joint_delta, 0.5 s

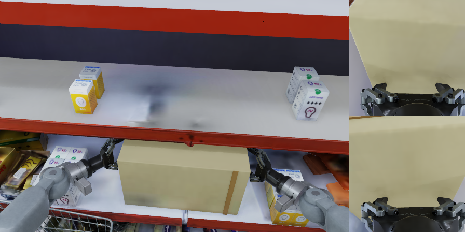R joints 0 25 -51 78 -17 24 20, 676 -267 170, 79 62 -6, 7 0 100, 101. L joints 2 -43 37 -64 23 -36 -10, 723 156 172, 65 -76 -6, -8 1 -100, 101. Camera 2 11 913, 77 -3 -63, -2 -100 2

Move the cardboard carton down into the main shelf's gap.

R495495499470492542517499 L498503499538514455478499
